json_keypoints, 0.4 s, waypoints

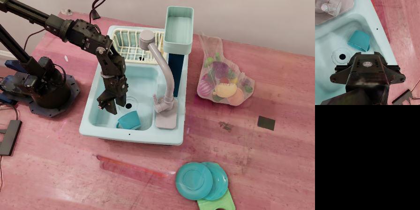R 245 -47 144, 12 -29 -95, -34 -91 24, 29. Camera 419 -315 663, -12 48 -87, 97 24 0
{"arm": {"points": [231.0, -12.4, 258.2, 253.3, -24.8, 138.4, 236.8, -69.5, 150.0]}}

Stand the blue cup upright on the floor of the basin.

{"arm": {"points": [234.1, -11.3, 226.5, 259.1, -27.1, 107.8, 225.0, -59.6, 114.5]}}
